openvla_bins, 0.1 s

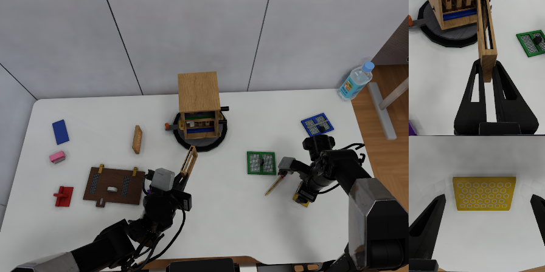R 307 160 850, 0 40 92, 53 -78 34, 87. L -56 109 734, 39 -57 72, 92 24 -30, 12. Camera 879, -1 -42 -91

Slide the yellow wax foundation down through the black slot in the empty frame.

128 128 131 129 128 128 227 128 128 128 128 128 128 0
